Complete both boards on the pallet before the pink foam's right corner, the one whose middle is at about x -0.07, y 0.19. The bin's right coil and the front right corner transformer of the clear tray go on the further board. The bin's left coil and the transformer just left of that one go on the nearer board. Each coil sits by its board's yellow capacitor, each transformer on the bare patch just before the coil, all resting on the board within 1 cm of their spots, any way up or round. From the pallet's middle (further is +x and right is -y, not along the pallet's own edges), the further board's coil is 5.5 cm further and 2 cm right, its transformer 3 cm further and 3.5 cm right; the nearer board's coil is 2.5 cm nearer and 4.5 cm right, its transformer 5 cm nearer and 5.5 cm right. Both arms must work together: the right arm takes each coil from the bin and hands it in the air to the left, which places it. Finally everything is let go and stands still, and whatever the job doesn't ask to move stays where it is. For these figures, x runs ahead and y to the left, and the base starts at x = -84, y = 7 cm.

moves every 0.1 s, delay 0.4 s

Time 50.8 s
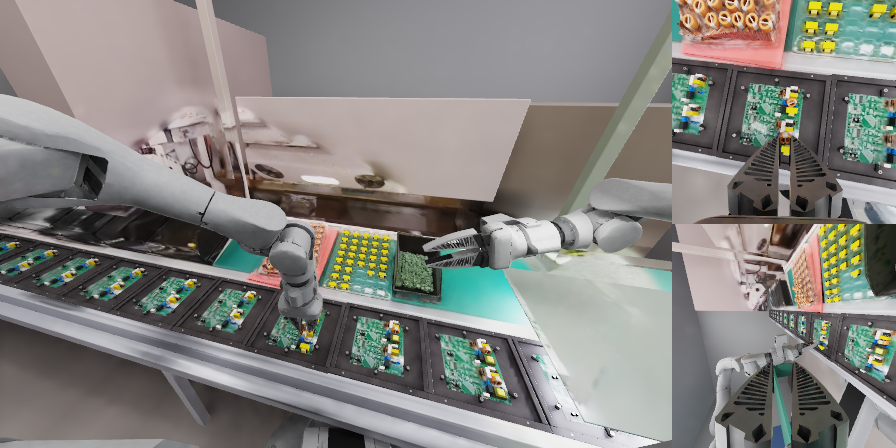C530 R551581358403526504525597496032e628535285 L477645356496598521599506489018e419505318 E500530

L503515503
L502514500500499500490
L500512499
L499508500500500500504e514494503
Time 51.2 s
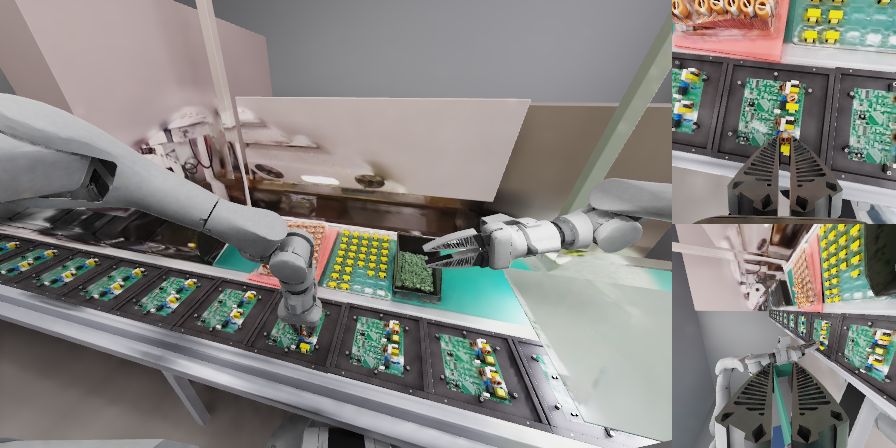C530 R551581358403526504525597496032e628535285 L476650355496598521599506488018e421506320 E500530

L499504500500500500514e513492502
L500500500500500500510 B500500500
L500500500500500500506
hold
